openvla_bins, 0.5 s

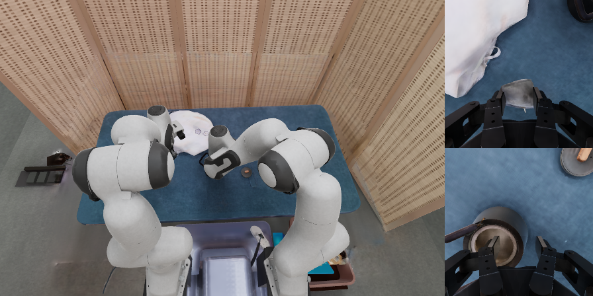R -23 109 1255, -3 54 84, 62 67 -41, 49. L -258 33 1214, -2 54 84, 61 67 -42, 35. Camera 1166, 2 -54 -84

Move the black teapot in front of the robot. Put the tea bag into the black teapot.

128 123 121 128 128 128 149 128 128 128 128 128 128 0
